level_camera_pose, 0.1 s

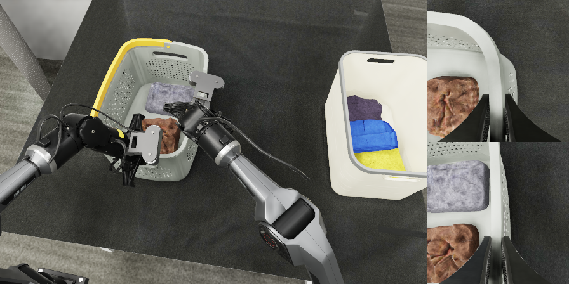R -40 748 477, -3 80 60, 97 18 -19, 9. L -144 743 348, 44 88 17, -9 23 -97, 11. Camera 922, 0 89 46, 100 0 0
R490687369497580560597518481009 L464686337544588517491523403011

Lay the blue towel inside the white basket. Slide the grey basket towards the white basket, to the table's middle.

R496689369499581559596516479000 L470685337548586517493523403000
